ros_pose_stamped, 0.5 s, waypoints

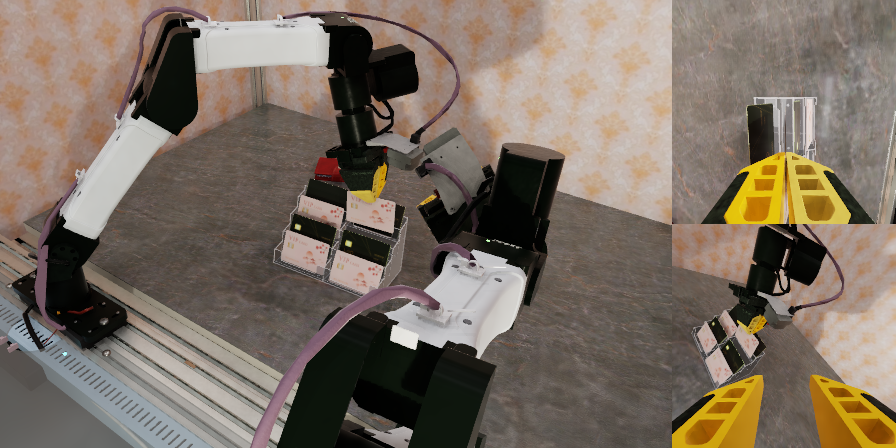R 276 -173 241, 70 68 -21, 68 -55 48, 40. L 355 -9 140, -9 -32 -94, -99 -7 12, 0. Camera -310 -408 617, 68 47 -57, 58 -82 0
right_pose: {position: {x: 0.2757, y: -0.1734, z: 0.2410}, orientation: {x: -0.622, y: -0.467, z: -0.623, w: 0.081}}
right_gripper: {position: 0.0397}
left_pose: {position: {x: 0.3553, y: -0.0087, z: 0.1400}, orientation: {x: 0.726, y: -0.667, z: 0.076, w: 0.151}}
left_gripper: {position: 0.0003}

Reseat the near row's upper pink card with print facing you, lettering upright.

right_pose: {position: {x: 0.2757, y: -0.1734, z: 0.2413}, orientation: {x: -0.623, y: -0.468, z: -0.621, w: 0.082}}
right_gripper: {position: 0.0393}
left_pose: {position: {x: 0.3508, y: -0.0121, z: 0.1157}, orientation: {x: 0.730, y: -0.664, z: 0.045, w: 0.156}}
left_gripper: {position: 0.0000}
